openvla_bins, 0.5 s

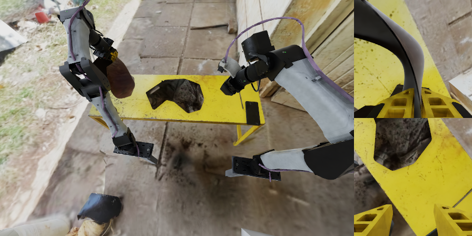R 215 -142 574, -26 4 96, 64 -74 20, 45. L -336 -325 717, 18 14 97, 49 -87 3, 5. Camera 707, -8 -44 -90

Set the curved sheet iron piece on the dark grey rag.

128 128 128 128 128 128 122 172 130 122 129 127 130 0
